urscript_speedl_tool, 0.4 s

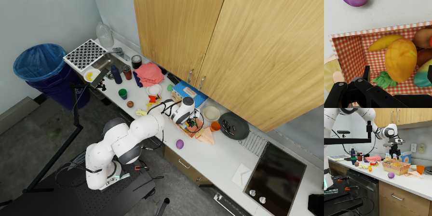R 203 1126 456, 9 100 -1, -60 6 80, 87. Camera 1277, 1 89 46, 100 -1 0

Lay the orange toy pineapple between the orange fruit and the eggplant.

speedl(in_tool([-0.005, 0.003, 0.002, -0.02, 0.01, 0.02]), a=5)
rq_move(1)
